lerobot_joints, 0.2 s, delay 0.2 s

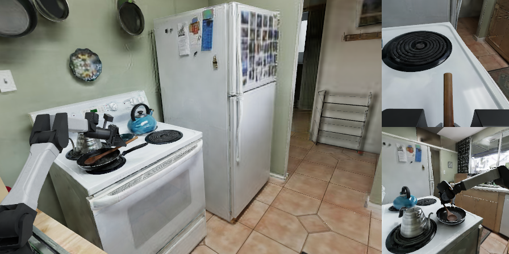R joints 36 152 130 -20 53 34, 575 271 64, 83 -38 -40, -41 -91 2, 13. Camera -77 -600 496, 78 52 -33, 53 -84 -7
{"j1.pos": 36.2, "j2.pos": 151.7, "j3.pos": 129.6, "j4.pos": -19.5, "j5.pos": 53.1, "j6.pos": 34.0, "grip.pos": 18}

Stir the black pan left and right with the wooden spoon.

{"j1.pos": 36.3, "j2.pos": 151.7, "j3.pos": 129.2, "j4.pos": -18.8, "j5.pos": 53.3, "j6.pos": 33.7, "grip.pos": 60}
